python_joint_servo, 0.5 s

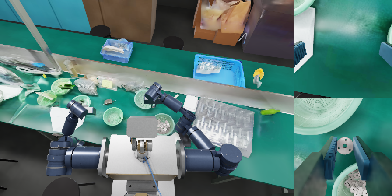R joints 165 -117 29 36 49 -95 -127, 483 -69 115, 9 3 -100, 6 -100 -2, 20. L joints -108 -77 115 -134 -17 128 -36, 390 429 126, 27 -1 -96, 0 -100 1, 92. Camera -175 -12 1285, 53 0 -85, 2 -100 1
right.servo_j([2.880, -2.047, 0.514, 0.632, 0.858, -1.654, -2.218])
right.gripper.move(0.020)
left.servo_j([-1.879, -1.336, 2.004, -2.336, -0.297, 2.242, -0.629])
left.gripper.move(0.092)

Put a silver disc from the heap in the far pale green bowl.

right.servo_j([2.794, -2.004, 0.424, 0.637, 0.799, -1.325, -2.637])
right.gripper.move(0.018)
